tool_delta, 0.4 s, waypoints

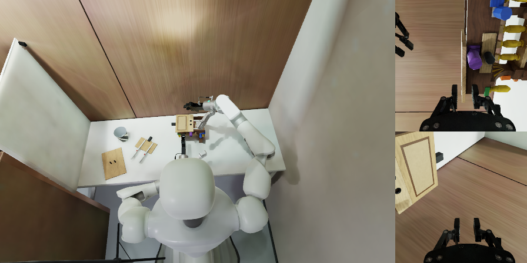R -88 1003 786, -81 49 32, -54 -83 -12, 22. L -116 1143 660, -3 0 100, 0 100 0, 22. Camera 1298, -2 85 52, 100 3 0

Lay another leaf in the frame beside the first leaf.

R500500500500500500501 L403528491471492460501
